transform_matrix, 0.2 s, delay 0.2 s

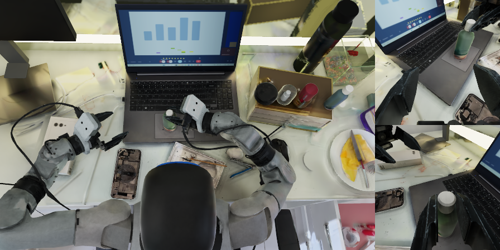R 295 28 112, 33 89 -31, 94 -35 -1, 19. L 263 166 114, 58 -75 -32, -79 -61 1, 67. Camera -8 10 839, 35 -4 -94, -2 -100 4
right matrix: 0.118 0.938 0.326 0.295 0.292 -0.346 0.892 0.028 0.949 -0.010 -0.315 0.112; gripper: 0.019
left matrix: 0.205 -0.789 0.579 0.263 -0.245 -0.614 -0.750 0.166 0.948 0.012 -0.319 0.114; gripper: 0.067

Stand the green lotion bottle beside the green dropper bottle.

right matrix: 0.126 0.929 0.347 0.292 0.292 -0.369 0.882 0.017 0.948 -0.010 -0.318 0.136; gripper: 0.004
left matrix: 0.206 -0.789 0.579 0.263 -0.246 -0.614 -0.750 0.166 0.947 0.012 -0.320 0.114; gripper: 0.068
